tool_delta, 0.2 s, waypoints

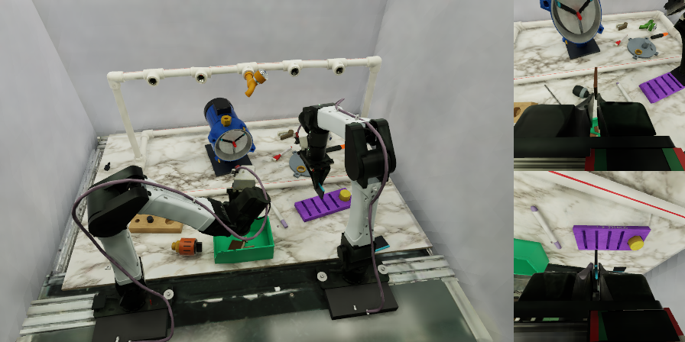R 197 766 739, 0 100 0, 93 0 36, 6. L -38 753 659, 4 28 96, 100 -2 -3, 6. Camera 886, 0 70 72, 100 0 0

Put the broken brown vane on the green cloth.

R500500500500500500494 L487493458493488505494
